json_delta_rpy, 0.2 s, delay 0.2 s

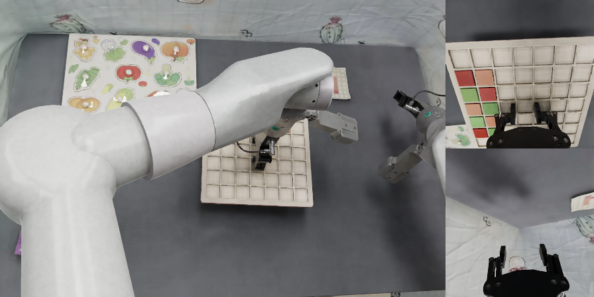R 515 -348 115, 62 -33 -71, 47 88 0, 57. L 417 2 95, 0 1 -100, -100 6 0, 31. Camera 150 184 840, 34 -14 -93, -5 -99 13

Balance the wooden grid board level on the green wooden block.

{"left": {"position": {"x": 1.2, "y": -14.0, "z": -2.2}, "rotation": {"roll": 0.0, "pitch": 0.1, "yaw": -0.5}, "grip": 0.35}}
